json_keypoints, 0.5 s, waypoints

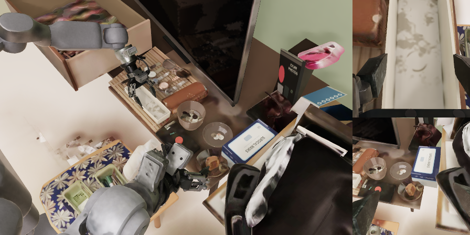R 425 -344 375, 79 20 -58, 25 -97 1, 88. L 623 95 41, -3 -64 -77, -100 4 0, 69. Camera 142 -593 1037, 41 44 -80, 73 -68 0
{"right": {"points": [330.1, -367.7, 444.2, 411.8, -291.9, 374.4, 438.4, -396.7, 375.4]}, "left": {"points": [626.6, 171.3, 132.9, 578.8, 96.4, 40.7, 667.6, 92.7, 40.5]}}

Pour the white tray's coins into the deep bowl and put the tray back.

{"left": {"points": [627.1, 171.2, 119.6, 588.7, 95.5, 27.7, 659.1, 92.9, 27.4]}}
